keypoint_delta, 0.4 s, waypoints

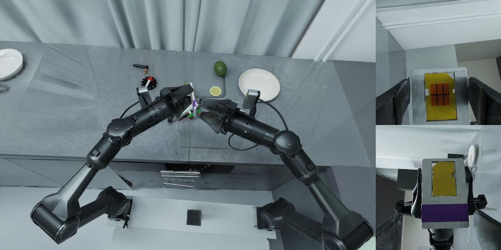R 52 511 319, -89 -1 45, 3 100 7, 70. L 6 517 374, 84 -6 54, -1 -100 -10, 53. Camera 873, 1 88 47, 100 -1 0

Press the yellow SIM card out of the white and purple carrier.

R481507512499508503502499501 L500500500500540504499460496
